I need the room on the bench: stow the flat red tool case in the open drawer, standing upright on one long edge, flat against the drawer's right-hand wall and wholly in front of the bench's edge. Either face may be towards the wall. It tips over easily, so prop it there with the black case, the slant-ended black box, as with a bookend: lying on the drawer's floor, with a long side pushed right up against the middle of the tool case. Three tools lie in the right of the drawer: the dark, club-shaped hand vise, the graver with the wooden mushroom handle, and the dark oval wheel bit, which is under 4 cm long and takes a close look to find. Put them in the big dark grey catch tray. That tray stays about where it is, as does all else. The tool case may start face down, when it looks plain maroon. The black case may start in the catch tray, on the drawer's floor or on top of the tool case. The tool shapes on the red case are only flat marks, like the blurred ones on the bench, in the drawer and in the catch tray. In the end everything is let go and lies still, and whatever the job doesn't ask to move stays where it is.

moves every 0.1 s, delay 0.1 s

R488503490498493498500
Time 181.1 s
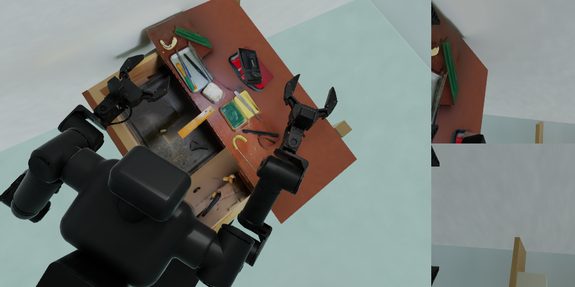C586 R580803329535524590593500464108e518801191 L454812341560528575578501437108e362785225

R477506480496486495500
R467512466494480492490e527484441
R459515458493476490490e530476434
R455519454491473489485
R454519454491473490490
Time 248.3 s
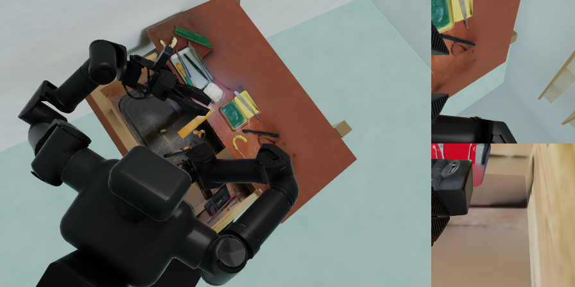C586 R492881224518583447444553564000e546771244 L494796300587530461492431428048e370791288

R506500497
R502500500
R502500500
R502500500
R502500500
R502500500
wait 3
R502500499
R503500497
R503500496
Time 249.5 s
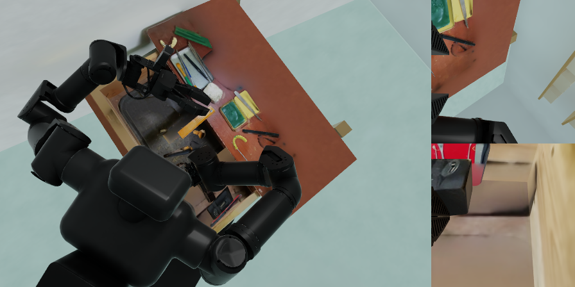C586 R495881222518583447445553564000e548771243 L494796300587530461492431428048e369791288

R503500496
R504500496
R504500496e506502492
R504500495e506503491
R501500493
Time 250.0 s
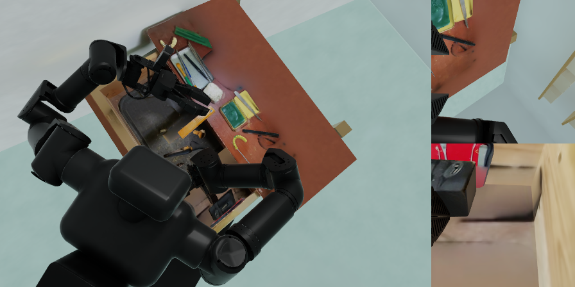C586 R497881221518583448445553565000e550771241 L494796300587530461492431428048e369791288

R501499493
R503499491
R504499490
R500500500500500500500
hold
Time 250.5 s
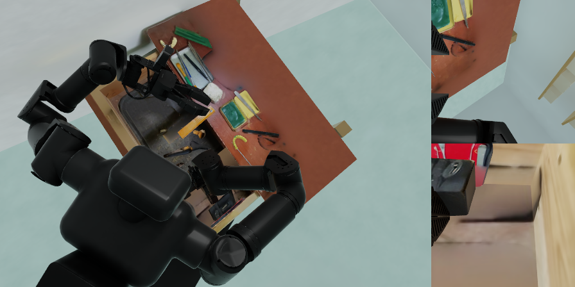C586 R496881221517584449444551565000e551771240 L494796300587530461492431428048e369791288

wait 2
R494493506499500499514
R488487514498500499507
R486480516499500500521
R489476515501500501517
R491473510501500501532
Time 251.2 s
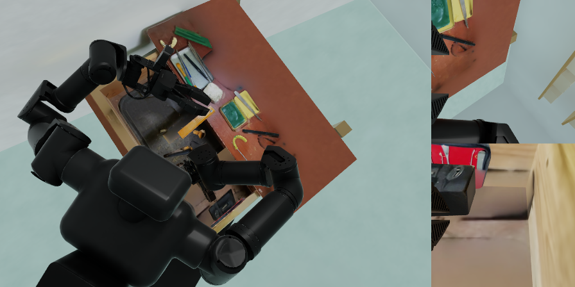C586 R493874225519582446445554564018e549769243 L494796300587530461492431428048e369791288

R492473510501500501524
R493475509501500501534
R494476509501500501524
R496486506501500501515
R498495505501500500506
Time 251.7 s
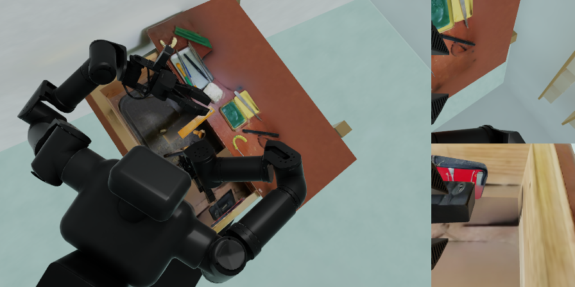C586 R490862228518583447445553564058e550765246 L494796300587530461492431428048e369791288

R499499502
R498500502e501503497
R498500502e501503497
R498500500
hold
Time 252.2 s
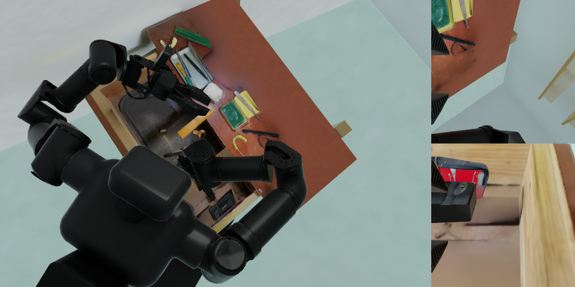C586 R490862228519583447445554564059e550765246 L494796300587530461492431428048e369791288

hold
hold
hold
hold
hold
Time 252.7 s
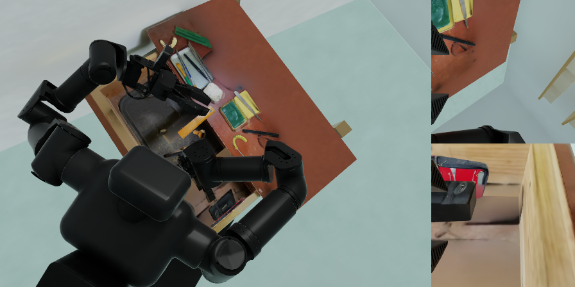C586 R490862228519583447445553564059e550765245 L494796300587530461492431428048e369791288

hold
hold
hold
hold
hold
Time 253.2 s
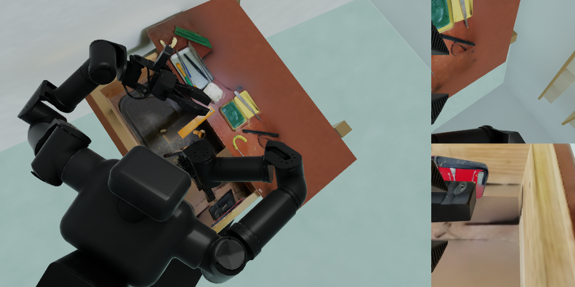C586 R490862228519583447445553564059e550765245 L494796300587530461492431428048e369791288

hold
hold
hold
hold
hold
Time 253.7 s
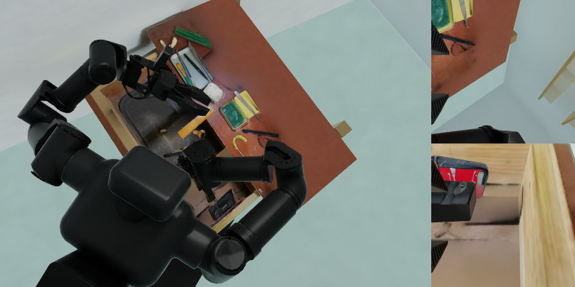C586 R490862228519583447445553564059e550765245 L494796300587530461492431428048e369791288

done
